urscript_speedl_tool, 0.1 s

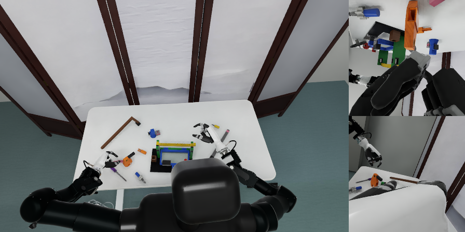R 94 921 546, -99 0 15, 15 -33 93, 37, tips -18 136 187, -13 185 188, -25 143 149, -46 148 144, -68 151 138. L -313 1054 450, 78 49 40, -50 11 86, 28, tips 44 117 189, 45 185 194, 49 130 148, 69 134 140, 89 138 129. Camera 1182, -1 82 57, 100 1 0

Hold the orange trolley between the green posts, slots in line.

speedl(in_tool([0.000, 0.000, 0.000, 0.00, 0.00, 0.00]), a=5) # right
rq_move(139) # right
set_thumb([0.000, 0.000, 0.000]) # right
set_index([0.000, 0.000, 0.000]) # right
set_middle([0.000, 0.000, 0.000]) # right
set_ring([0.000, 0.000, 0.000]) # right
set_little([0.000, 0.000, 0.000]) # right
speedl(in_tool([0.010, 0.008, 0.025, 0.00, 0.00, 0.00]), a=5) # left
rq_move(164) # left
set_thumb([0.000, 0.000, 0.000]) # left
set_index([0.000, 0.000, 0.000]) # left
set_middle([0.000, 0.000, 0.000]) # left
set_ring([0.000, 0.000, 0.000]) # left
set_little([0.000, 0.000, 0.000]) # left
